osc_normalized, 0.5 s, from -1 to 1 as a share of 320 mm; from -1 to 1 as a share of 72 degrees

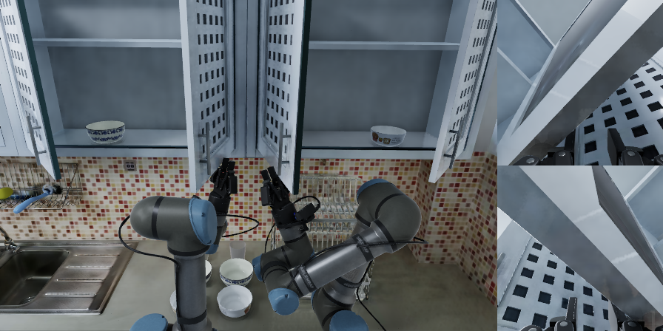R 192 -58 653, 29 37 88, 78 -63 1, 31. L 287 68 647, 17 -25 95, -81 -59 0, 32. Camera -774 10 1057, 93 -1 -37, -1 -100 0

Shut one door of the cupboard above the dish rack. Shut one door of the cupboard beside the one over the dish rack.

[0.023, -0.086, -0.002, 0.023, -0.020, -0.112, 0.28, -0.007, 0.085, 0.001, -0.006, 0.000, 0.058, 0.29]
